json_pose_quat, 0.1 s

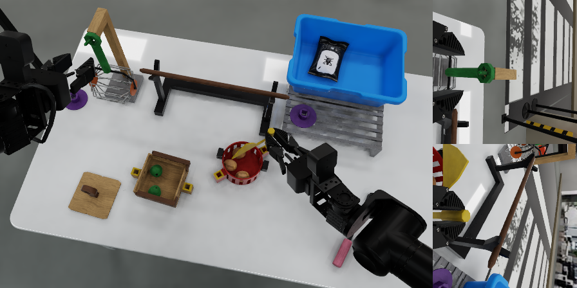R 507 -46 136, 72 61 -33, 65 -76 1, 16. L 540 397 275, 88 -2 -48, -2 -100 1, 46. Camera 142 22 896, 39 7 -92, 18 -98 0
{"right": {"position": [0.507, -0.046, 0.136], "rotation": [0.196, -0.765, -0.287, -0.542], "gripper": 0.016}, "left": {"position": [0.540, 0.397, 0.275], "rotation": [0.008, 0.861, -0.008, 0.509], "gripper": 0.046}}

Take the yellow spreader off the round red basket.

{"right": {"rotation": [0.196, -0.764, -0.288, -0.543], "gripper": 0.003}, "left": {"position": [0.538, 0.397, 0.275], "rotation": [0.006, 0.862, -0.010, 0.507]}}
